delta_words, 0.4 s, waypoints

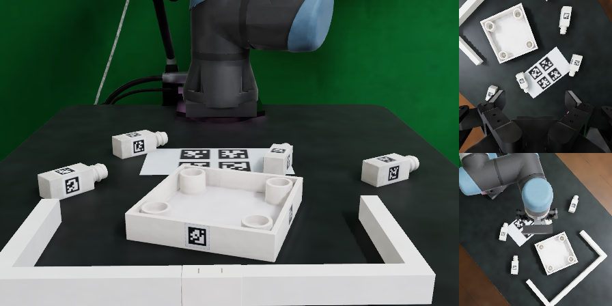R -12 -41 720, 1 100 1, -79 0 62, 85. Camera 270, 0 31 95, 100 -1 0

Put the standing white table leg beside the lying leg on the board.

R left 129 down 149 near 77 cw 3
